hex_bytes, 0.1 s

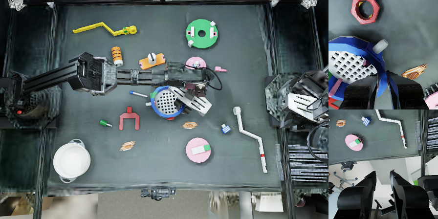R 331 720 131, -27 93 -27, 94 19 -28, 22. L 60 957 233, -17 97 -16, 80 4 -60, 7. Camera 990, 0 97 24, 100 0 0

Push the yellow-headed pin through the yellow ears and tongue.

800800800800800800AF97FB801819814807813FFF
